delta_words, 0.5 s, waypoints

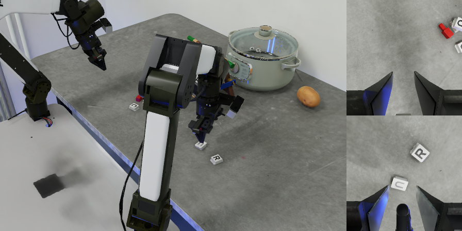R 86 682 799, 0 100 1, -43 1 -90, 41. L -238 637 1103, 30 94 15, 43 0 -90, 31. Camera 736, 0 61 79, 100 0 0

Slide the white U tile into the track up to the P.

R left 7 down 1 away 11 tipnear 1 cw 16 open 1 L right 0 close 1
